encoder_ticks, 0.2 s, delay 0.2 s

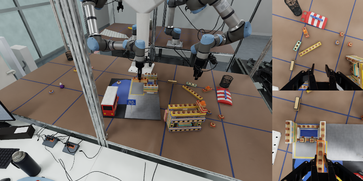R joints 29 -24 76 -101 109 -35, 446 97 160, 0 0 -100, 98 22 0, 31. L joints -64 -84 -123 -87 -130 -141, 409 546 228, 0 0 -100, 97 23 0, 46. Camera 1442 365 842, -75 -23 -62, -29 96 0
2373,1772,2915,904,3290,1654,31,1324,1095,645,1053,568,441,46

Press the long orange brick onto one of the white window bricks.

2341,1913,2715,972,3269,1679,0,1324,1095,645,1053,568,441,45
